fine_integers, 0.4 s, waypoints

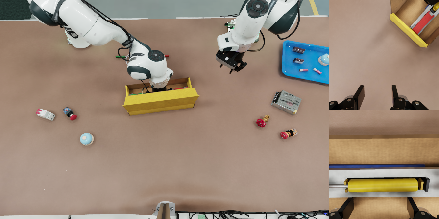R 441 -12 5, 19 4 -98, -15 99 1, 89. L 359 313 226, 0 0 -100, -64 -77 0, 50. Camera 875 20 1044, -35 -1 -94, 0 100 -1
44086,-1157,463,-2135,29431,381,8868,35874,31328,22589,-29515,10728,-53,4994

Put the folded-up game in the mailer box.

42422,-1579,574,-1934,29278,222,8771,35879,31331,22589,-29515,10725,-73,4957
